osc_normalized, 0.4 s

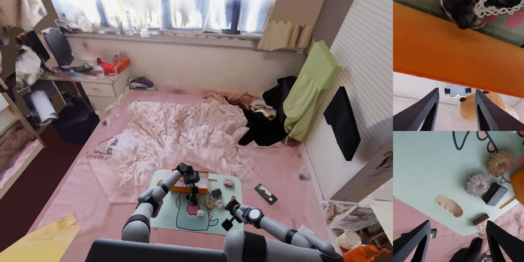R 343 -208 133, 39 16 -91, 53 77 37, 60. L 555 48 39, 17 14 -98, -33 94 7, 39. Camera -122 -30 1197, 71 4 -71, 7 -100 2

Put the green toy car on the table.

[0.000, 0.000, 0.000, 0.000, 0.000, 0.000, -0.37, -0.004, -0.002, -0.032, 0.005, -0.012, 0.017, 0.26]
